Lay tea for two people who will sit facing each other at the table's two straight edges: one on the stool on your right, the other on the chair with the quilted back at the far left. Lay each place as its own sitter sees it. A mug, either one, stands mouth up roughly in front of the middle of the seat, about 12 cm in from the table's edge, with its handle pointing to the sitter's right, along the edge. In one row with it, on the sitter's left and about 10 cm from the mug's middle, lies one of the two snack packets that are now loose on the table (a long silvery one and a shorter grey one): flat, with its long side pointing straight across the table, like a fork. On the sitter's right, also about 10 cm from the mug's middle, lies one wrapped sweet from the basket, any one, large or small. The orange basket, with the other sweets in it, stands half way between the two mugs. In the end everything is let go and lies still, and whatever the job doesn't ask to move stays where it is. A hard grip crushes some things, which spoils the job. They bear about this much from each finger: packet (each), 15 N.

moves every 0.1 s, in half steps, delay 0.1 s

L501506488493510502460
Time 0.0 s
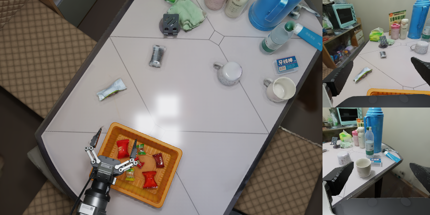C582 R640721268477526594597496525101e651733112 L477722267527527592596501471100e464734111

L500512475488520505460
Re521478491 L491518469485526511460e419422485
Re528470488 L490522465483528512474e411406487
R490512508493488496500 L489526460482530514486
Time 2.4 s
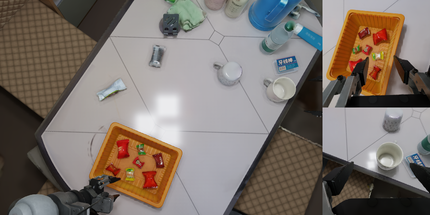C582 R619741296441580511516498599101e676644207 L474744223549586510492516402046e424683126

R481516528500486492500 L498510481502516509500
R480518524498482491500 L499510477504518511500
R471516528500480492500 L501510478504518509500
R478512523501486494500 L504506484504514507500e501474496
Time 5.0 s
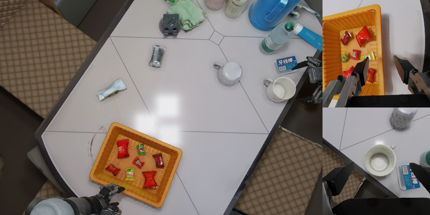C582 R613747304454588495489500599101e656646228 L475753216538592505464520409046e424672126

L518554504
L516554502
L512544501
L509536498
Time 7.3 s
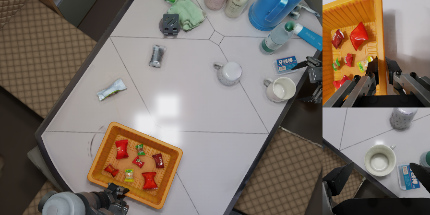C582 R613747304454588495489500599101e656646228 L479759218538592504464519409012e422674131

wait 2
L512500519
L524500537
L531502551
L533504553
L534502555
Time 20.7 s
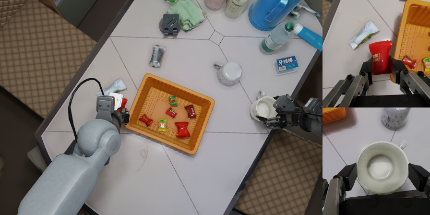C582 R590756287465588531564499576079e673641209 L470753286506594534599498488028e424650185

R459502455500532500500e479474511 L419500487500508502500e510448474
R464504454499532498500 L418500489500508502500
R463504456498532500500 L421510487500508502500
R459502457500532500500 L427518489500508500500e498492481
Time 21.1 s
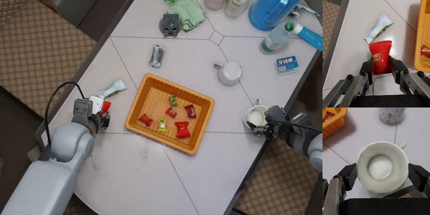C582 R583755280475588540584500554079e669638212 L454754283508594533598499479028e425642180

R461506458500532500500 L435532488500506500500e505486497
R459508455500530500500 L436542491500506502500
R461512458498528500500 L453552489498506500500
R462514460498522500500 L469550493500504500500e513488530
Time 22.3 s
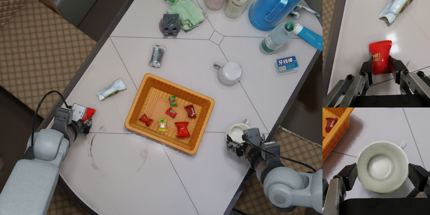C582 R571761267490588546598500522079e656644227 L441773280511594532596498471028e429639189

R497514495 L497514503e508498518
R499512496498500500522 L497508503500500500514e510492517
R500508498500500500522e505516503 L496504499500500502511
R499506498500500500518e506514501 L496502499500500500508
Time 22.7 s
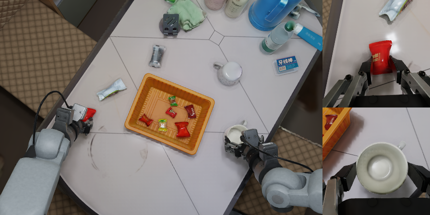C582 R570762267490588546598500522089e655645228 L441774280511594532596498471034e430639191

R501506494498500500505
R501504494
R503504497 L496500501
R501504496
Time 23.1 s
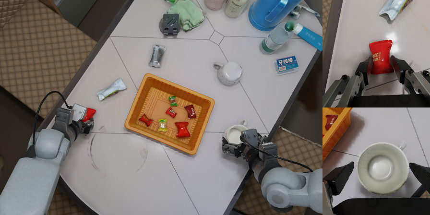C582 R570762266490588546598500522100e656646228 L441774280512594532596498471038e430639191

R501504496
hold
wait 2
R498476500
R494452501
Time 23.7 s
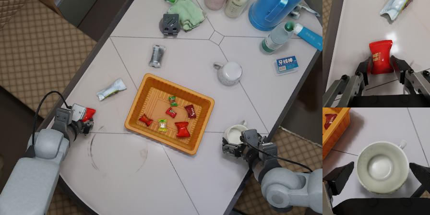C582 R571762265490589545598500522100e655645228 L441774280512594532596498471038e430639191

R472436512502496500500
R459436515502494500500
R468454515e498502501
R458470519502488500460e498516508 L500474500e509478496
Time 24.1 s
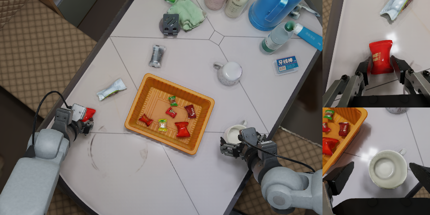C582 R565751267490588546597499524100e654642227 L441774280512594532596498471038e431637191

R442482517500480502460 L500448500e513462487
R435486523501478502460 L508428510497508503500
R439494522500480500467 L513426513493516502500
R457500516500486500479 L510444517495514503500
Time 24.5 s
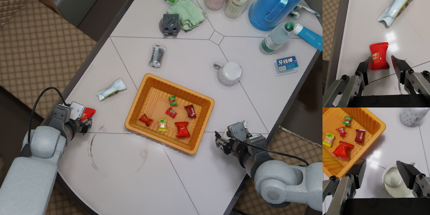C582 R554749270483589543592499539050e651643230 L443763280513595528594497465038e435631192

R453500517500484500489e483520519 L510456527492518506519e546462542
R442504517500478500500e476524523 L526460531486530507519e566462569
R429502522500476502500 L530464548485536511513
R433502523500478502500 L533478553487534511500
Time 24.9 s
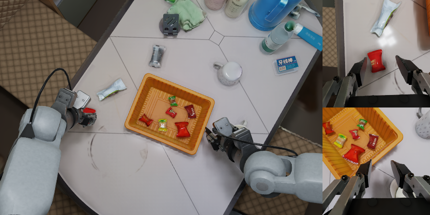C582 R545750272478589540587499550039e646646234 L446756285513597519587498451055e444625200

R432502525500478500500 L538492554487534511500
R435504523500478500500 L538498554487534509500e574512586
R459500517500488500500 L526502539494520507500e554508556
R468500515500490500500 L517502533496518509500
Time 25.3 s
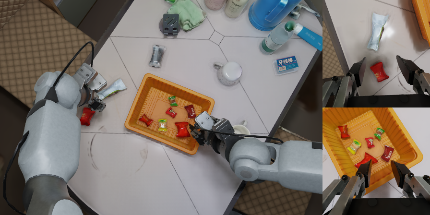C582 R532751276472589536578499563039e638647238 L454754294510599507574498433056e457625215

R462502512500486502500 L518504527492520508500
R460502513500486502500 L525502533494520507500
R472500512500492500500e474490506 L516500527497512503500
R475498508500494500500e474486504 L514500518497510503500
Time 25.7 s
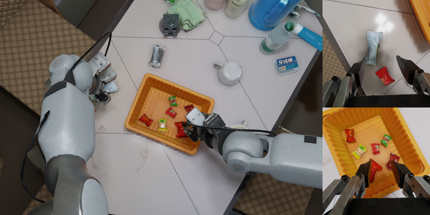C582 R525751278469589533572500569039e634648239 L457754299505600502565498424056e465627223

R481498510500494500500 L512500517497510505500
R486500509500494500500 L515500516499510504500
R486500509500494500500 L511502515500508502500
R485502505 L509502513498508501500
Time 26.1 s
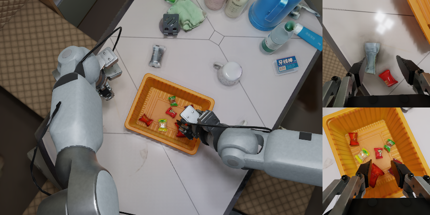C582 R522751279467589532569499573039e631646240 L459754302503600500560498420056e469629226

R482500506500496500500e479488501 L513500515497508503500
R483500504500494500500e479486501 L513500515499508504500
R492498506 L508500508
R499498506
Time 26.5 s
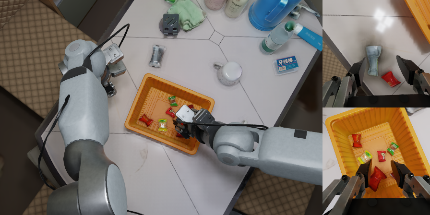C582 R519752280466589530566500575039e628645240 L461755304500600498555498417056e472631229

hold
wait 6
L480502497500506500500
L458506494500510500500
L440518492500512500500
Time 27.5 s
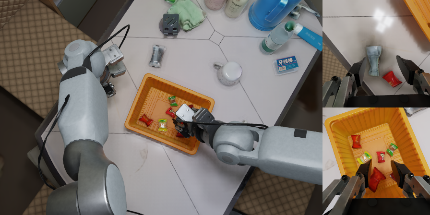C582 R519751280466589530566499575039e627645240 L458755304501600499551498414056e470632229

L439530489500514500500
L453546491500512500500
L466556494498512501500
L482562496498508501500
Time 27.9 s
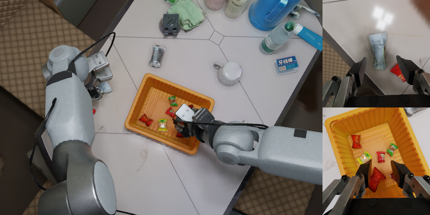C582 R519751280466589530566499575039e627645240 L450761303501600499543498410056e466636229

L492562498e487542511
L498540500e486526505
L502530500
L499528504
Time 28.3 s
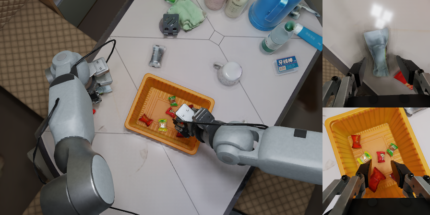C582 R519751280466589530566499575039e627645240 L448771302501600498541498409056e465643231

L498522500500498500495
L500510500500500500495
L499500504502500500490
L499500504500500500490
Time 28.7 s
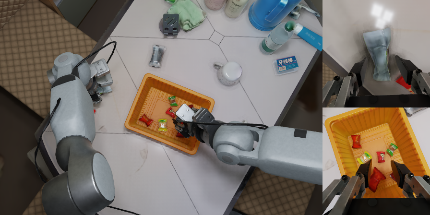C582 R519751280466589530566499575039e627645240 L448775302500600498541498409050e464645232

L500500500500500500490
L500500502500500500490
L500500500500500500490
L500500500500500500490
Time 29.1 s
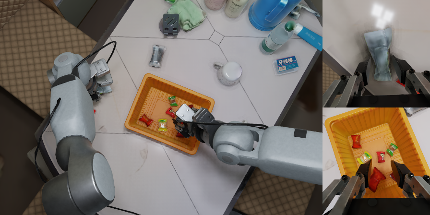C582 R519751280466589530566499575039e627645240 L448775302500600498541498409038e464645232

L500500500500500500490
L500500500500500500490
L500500500500500500490
L500500500500500500490
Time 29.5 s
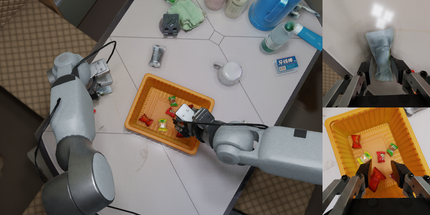C582 R519751280466589530566499575039e627645240 L448775302500600498541498409033e464645232

L500500500500500500495
L500500500500500500495
L500500500500500500495
L500500500500500500505
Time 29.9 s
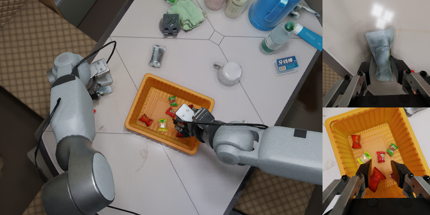C582 R519751280466589530566499575039e627645240 L448775302500600498541498409033e464645232

hold
hold
L500502500
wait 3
L500486500
L500472500
L500460502
L498460500
L499474498
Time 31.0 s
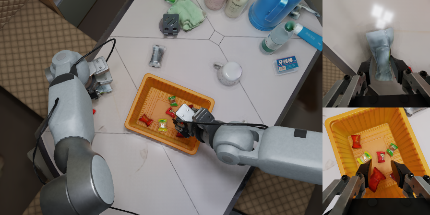C582 R519751280466589530566499575039e627645240 L449769303501600498541498409033e465642231

L499490498
L497500497
L497500497
L497500497
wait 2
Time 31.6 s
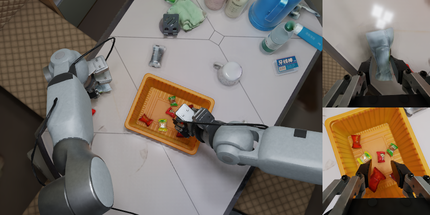C582 R519751280466589530566499575039e627645240 L448768302501600498541498409033e465641230

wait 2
R497522505 L508500508500512500500
R493542511 L517500516500524500500
R493562511 L525500526500534500500
R492566515 L526500531500538500500
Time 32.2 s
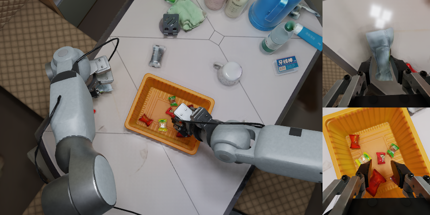C582 R518756281466589531566499575039e625648242 L450768304500600498530498405033e466642232

R490568514 L525500533502538499500
R490568514 L526500531502538499500
R491556510500502500495 L526500529500536500500
R494544507500502500495e494546509 L529502532500538500500
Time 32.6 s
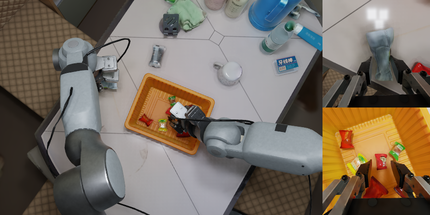C582 R515770284466589531566499575038e621657245 L455767310500600498500498400033e470646235

R497524505500500500490e503534505 L527504531502538500500
R500510502498502500490 L526504531500536500500
R503500505500502500490 L527504531500538498500e511532513
R501500502500500500490 L527506533502538499500e507534512
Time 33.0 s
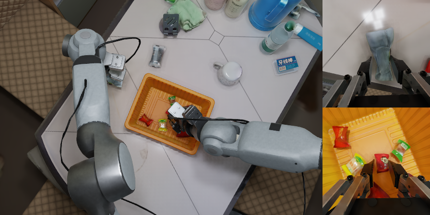C582 R515773285467589530566499575026e620661245 L459768315499600498472497404033e475651238

R502502500500500500490 L530508530502536499500
R502502500500500500490e510514500 L530510530500538498500
R507480498500500500490e519502496 L529520532500526498500
R511458490500500502495 L525528533502514500500
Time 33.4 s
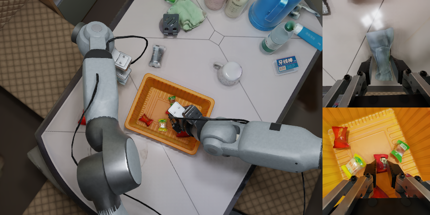C582 R515773285467589530566499575021e621661245 L464770320499600498452498412033e477657241

R509440490501500502495 L520526519
R509442490500500500495 L510516509e492528500
R506450491500500500505 L503510505e484520498
R505458497 L513508507
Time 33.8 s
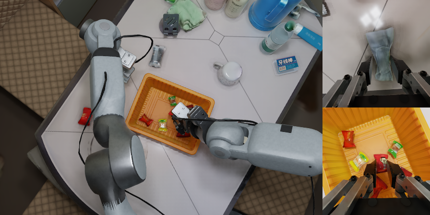C582 R517763283466589530567500574021e625657244 L465774322497600498448497415033e479664242

R505474497 L509506504
R502478499e498472493 L503504503500500498517
R503480497e496470493 L503502503500500498517
R500478500 L504502501500500500513
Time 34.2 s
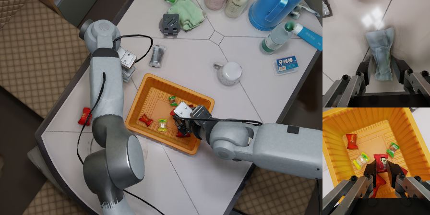C582 R518757283466589531567500574021e627652242 L466775323499600499448498415046e478665242

R499484496 L504500501
R499484496 L504500501e488508497
R500484498 Le486508497
R502484500 L510502502
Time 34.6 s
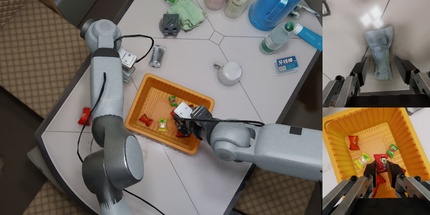C582 R518754282466589530567500574021e627649242 L466775323498600499448498415049e477666242

R502490500e495482495
R500494500e495486497 L496500499
hold
hold
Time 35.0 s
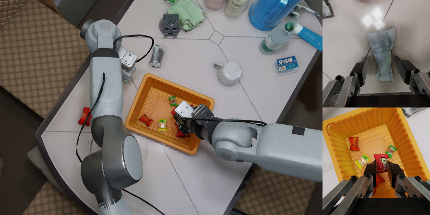C582 R518753282466589531567500574021e627647241 L467775323498600499448498415049e476666242

hold
hold
hold
hold
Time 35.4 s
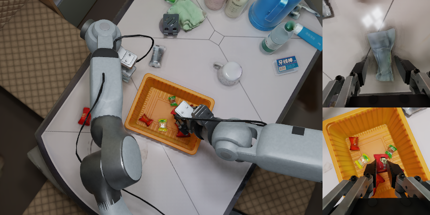C582 R518753282466589530567500574021e627646241 L467775323499600499448498415049e476665241

hold
L500476500
L500450500
L504436507501486496508
L511440507498472493508
R523500499500492500500 L511458507498464491506
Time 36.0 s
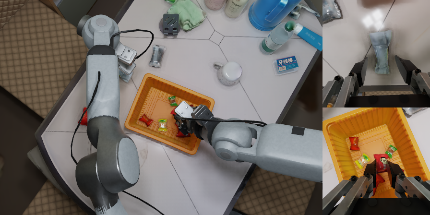C582 R518753282466589531567500574021e627646241 L467766322500600497454497411053e475662241

R547500501500486500500e537480484 L510466511500462492500
R570500509500486498500e549470475 L511472505500464492500
R576500510500482498500 L515470508500464492500
R578500508500482500500 L519472507500464492500
